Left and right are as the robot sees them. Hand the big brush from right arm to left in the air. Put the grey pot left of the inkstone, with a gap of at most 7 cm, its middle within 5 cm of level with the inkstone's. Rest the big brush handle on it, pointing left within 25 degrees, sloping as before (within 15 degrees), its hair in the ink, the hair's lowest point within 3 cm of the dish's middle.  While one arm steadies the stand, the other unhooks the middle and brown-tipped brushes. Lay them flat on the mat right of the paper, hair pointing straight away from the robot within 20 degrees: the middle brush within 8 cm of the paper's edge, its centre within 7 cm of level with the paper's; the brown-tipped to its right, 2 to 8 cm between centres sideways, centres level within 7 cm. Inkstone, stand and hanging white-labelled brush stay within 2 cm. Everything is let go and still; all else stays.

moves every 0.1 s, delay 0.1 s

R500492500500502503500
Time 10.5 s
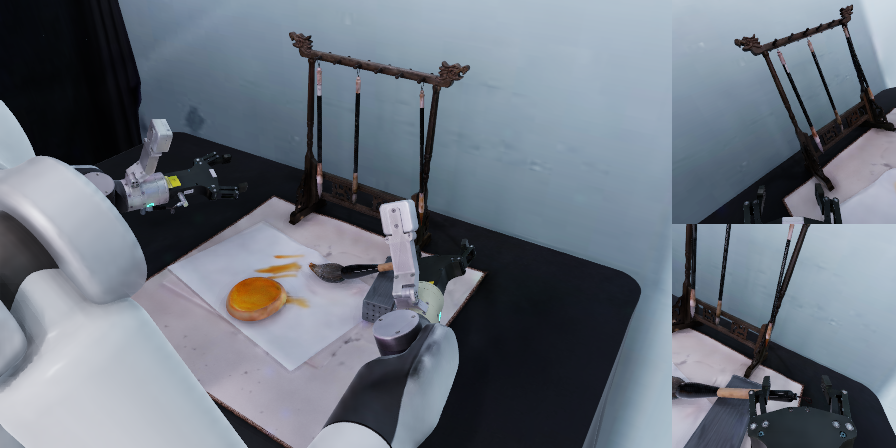C532 R542637442531508595590465474070e494614306 L453637506582509557550539422070e338612422

R500483500500503507500
R496478498502505513460
R494480495502508518460
R489488494502511525472
R486493493503512529492
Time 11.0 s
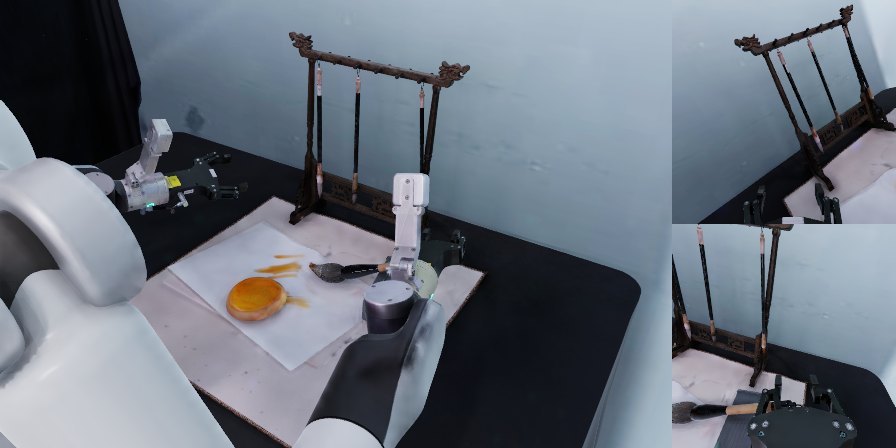C532 R540629440541519589591497459031e488617305 L453637506582509557550539422070e338612422

R483497492503513531500
R483498491503514531500
R483498492503513531500
R484499492503513531500
R485498492503514531500
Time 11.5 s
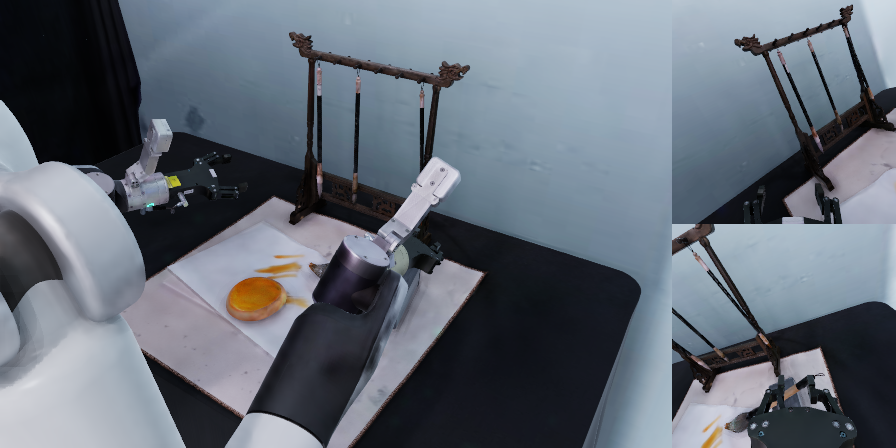C532 R533630434545543579566544439030e472624314 L453637506582509557550539422070e338612422

R484499493504514532500
R486501497504514531500
R489504500504514530500e478500536
R492507504504512526500e493498525
R497511505502510521500
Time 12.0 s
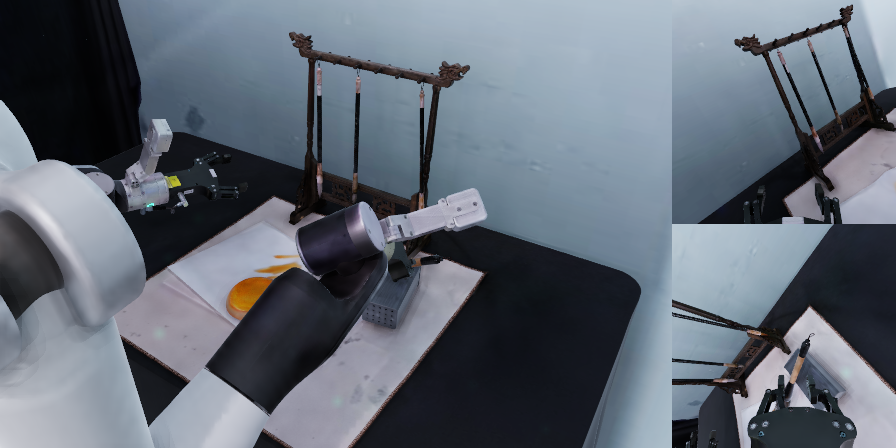C532 R527633433536560572523569431030e459627327 L453637506582509557550539422070e338612422

R497509505501507515500
R498505505501504510500e509499502
R499502502501502505500e513500494
R503501499
hold
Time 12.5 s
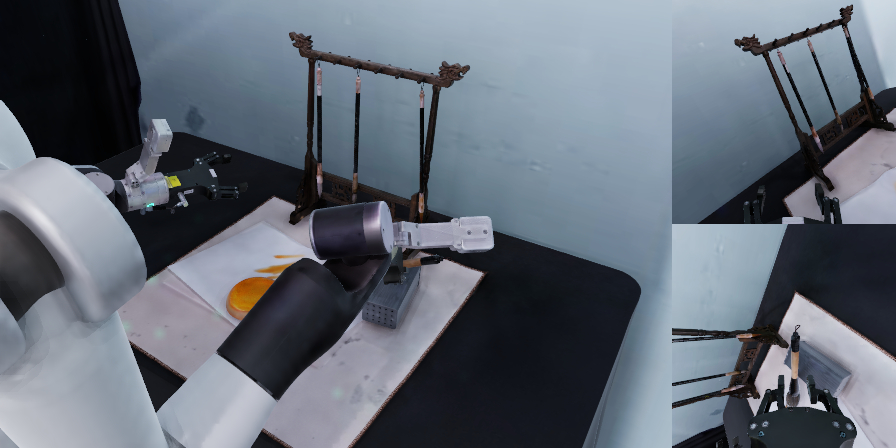C532 R526636434531564570506572431030e461626331 L453637506582509557550539422070e338612422

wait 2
R503505506
R505510512
R508516517e523497496
R510518520e529496496
R510516514
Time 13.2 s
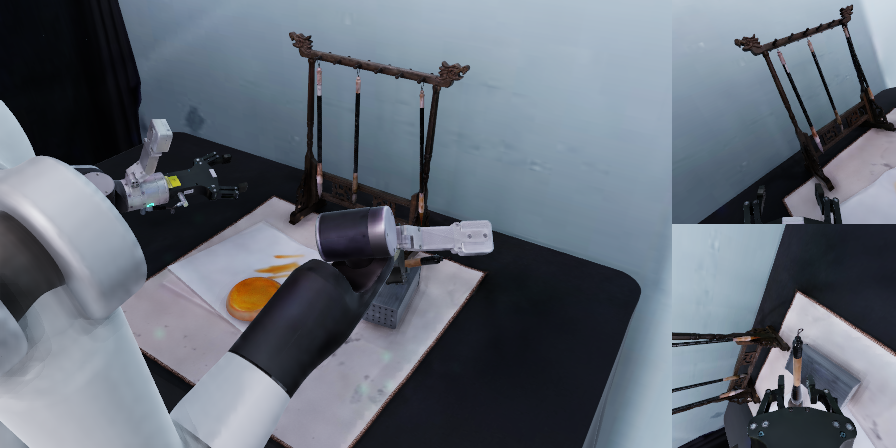C532 R529643441531564570506572431030e466625331 L453637506582509557550539422070e338612422

R506510512
R505508510e515496500
R506508510e518496498
R505505505499500499470
R501501502500500499470
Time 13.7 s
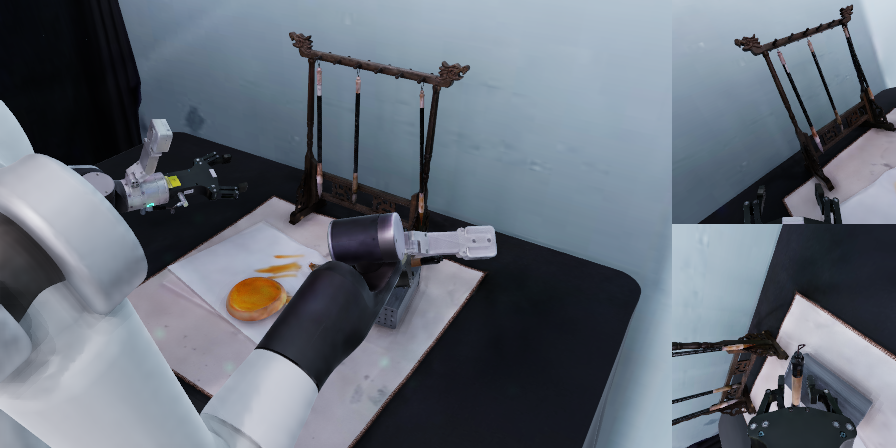C532 R531647445531564570506572431015e473624331 L453637506582509557550539422070e338612422

R500499501500500500482
R500500500500500500488e505499497
R500500500500500500488e505499497
R501499500500500499488
hold
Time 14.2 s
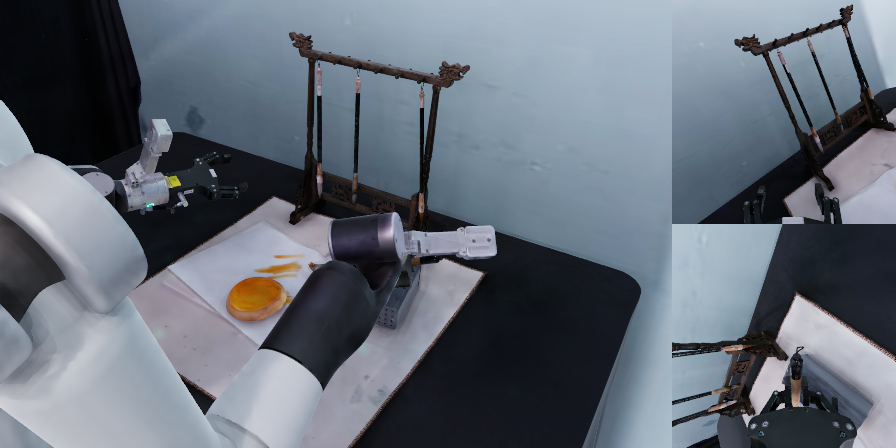C532 R531647445531565570506572431012e474624331 L453637506582509557550539422070e338612422

hold
hold
R500489500500498499490
R500479500501497498490
R498465502502494493490 L501499497499500500479
R493458502502490490490 L501498495499501500479
